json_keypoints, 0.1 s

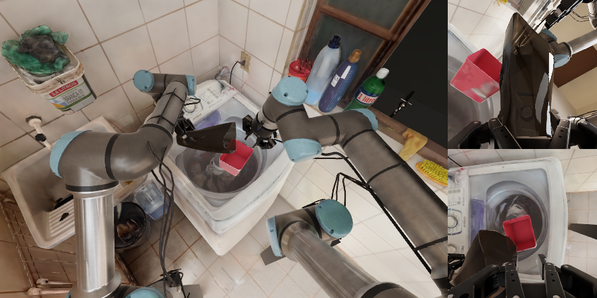R 340 -186 433, 25 9 -97, -91 -33 -26, 36. L 508 -6 319, -85 -24 -46, -52 51 69, 72. Camera -19 84 1081, 48 -21 -85, -40 -91 0
{"right": {"points": [310.5, -196.5, 549.0, 365.5, -176.6, 440.5, 314.5, -195.0, 425.8]}, "left": {"points": [610.0, 23.3, 374.3, 483.8, 17.5, 350.6, 531.4, -29.6, 287.4]}}

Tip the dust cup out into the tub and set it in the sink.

{"right": {"points": [310.6, -196.3, 549.0, 365.6, -176.6, 440.5, 314.9, -194.9, 425.9]}, "left": {"points": [610.0, 23.3, 376.6, 494.2, 7.2, 339.1, 521.2, -19.4, 303.3]}}
